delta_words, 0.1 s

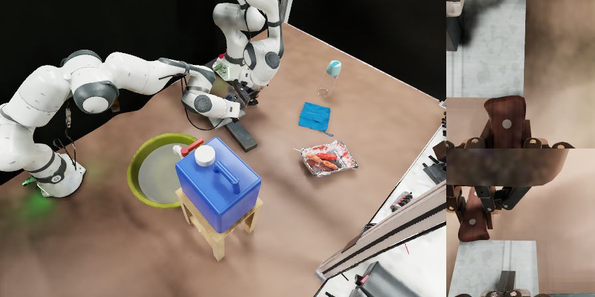R 59 946 866, 39 74 54, 53 30 -79, 1. L 106 953 955, -26 93 28, -52 -38 77, 28. Camera 1004, 0 82 57, 100 0 0

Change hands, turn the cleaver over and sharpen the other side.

R right 3 down 4 near 4 tipaway 0 close 1 L right 2 up 1 near 5 tipaway 1 tipleft 1 close 28
